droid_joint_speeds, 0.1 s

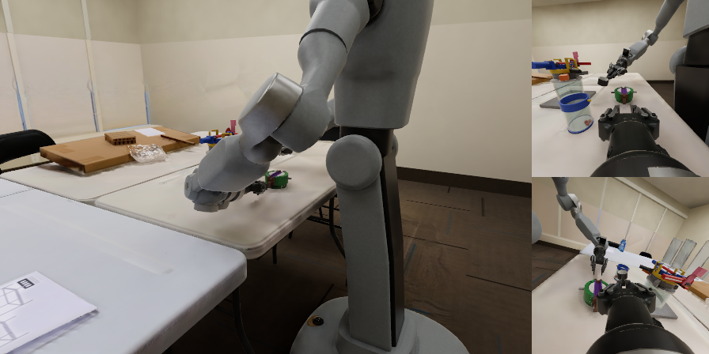R joints -45 32 -37 99 20 26 -21, 354 -27 95, 25 94 -24, 93 -16 33, 10. L joints 75 -37 1 -87 -31 -25 56, 284 96 34, 7 -96 -26, -100 -7 0, 31. Camera -246 975 371, 49 -82 -29, -86 -51 0

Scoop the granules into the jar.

[0.03, -0.07, 0.01, -0.20, 0.34, 0.20, -0.28, 1.00, 0.00, 0.00, 0.00, 0.00, 0.00, 0.00, 0.00, 0.69]
